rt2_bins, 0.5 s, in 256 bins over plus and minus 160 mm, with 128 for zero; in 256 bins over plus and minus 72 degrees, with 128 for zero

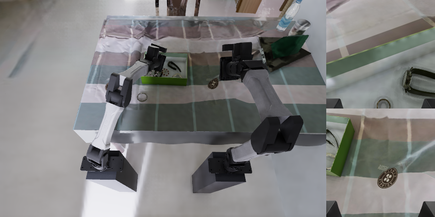R 375 -274 210, 67 7 -74, 10 -99 0, 30. L 615 45 14, 72 -34 -61, -43 -90 -1, 31. Camera -181 8 886, 49 1 -87, 2 -100 0

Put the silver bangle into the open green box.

0 128 128 128 128 128 128 149 128 128 130 128 128 128 146
